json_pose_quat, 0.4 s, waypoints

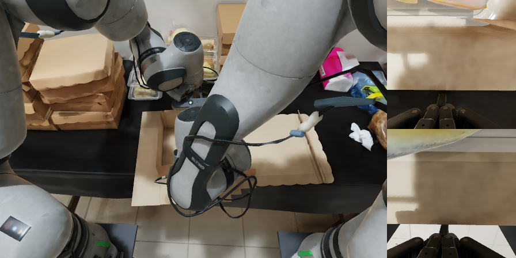R 132 17 -2, -26 -2 -97, 9 -100 0, 0. L 531 55 22, 26 2 -97, -9 100 0, 0. Camera -101 -5 724, 59 5 -81, 5 -100 -3
{"right": {"position": [0.132, 0.017, -0.002], "rotation": [0.004, 0.990, 0.044, -0.130], "gripper": 0.000}, "left": {"position": [0.531, 0.055, 0.022], "rotation": [0.130, -0.043, 0.991, 0.004], "gripper": 0.000}}

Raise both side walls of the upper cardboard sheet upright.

{"right": {"position": [0.133, 0.019, -0.006], "rotation": [0.005, 0.991, 0.038, -0.130]}, "left": {"position": [0.532, 0.055, 0.020], "rotation": [0.130, -0.041, 0.991, 0.003]}}
